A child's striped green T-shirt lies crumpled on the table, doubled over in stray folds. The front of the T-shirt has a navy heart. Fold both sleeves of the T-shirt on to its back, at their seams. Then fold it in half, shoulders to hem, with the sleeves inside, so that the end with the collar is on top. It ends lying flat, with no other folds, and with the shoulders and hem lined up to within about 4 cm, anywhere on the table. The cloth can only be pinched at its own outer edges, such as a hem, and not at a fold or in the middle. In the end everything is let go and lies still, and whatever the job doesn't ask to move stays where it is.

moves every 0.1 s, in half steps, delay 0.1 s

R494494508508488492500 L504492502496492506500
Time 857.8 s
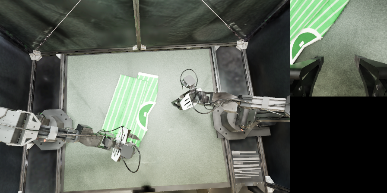C578 R541734295445582517425462446057 L493737237570569484534486593058

R487486517515474485500 L508484506491484512500
R470478532525456477500 L518474507485472519500
R459474542528444474500 L522468507481464523500
R457478546528438472500 L522470507479458523495
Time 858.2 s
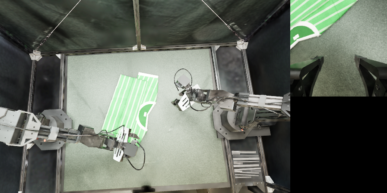C578 R540734297453587515435478427057 L494737238565575488524495597058

R459480546526436471500 L521474509479454523495
R461486544522436473494 L517482511483456523500
R461486542517438477494 L515486511487460521500
R461488542513436479494 L513490509487458521500
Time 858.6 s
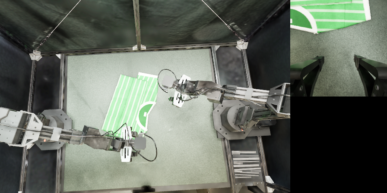C578 R535734304465593512470501404054 L497734240555584494496510599054

R461492542511430479500 L513492511489456521500
R461494542509428481500 L511496511489452521495
R462494540507426482500 L512496509489452521495
R464496538503426486500 L510498509491452521495
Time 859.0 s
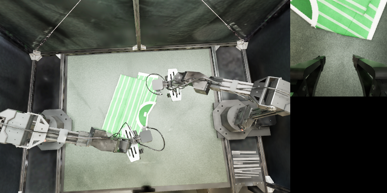C578 R530736311479598504524509403050 L498735242541591501462516591050

R464498538499424488500 L508500508493452522500
R466498538496428492495 L506500508495452518500
R468496536494430494495 L504500508495454516500
R468498534492426498495 L504500508497452516500
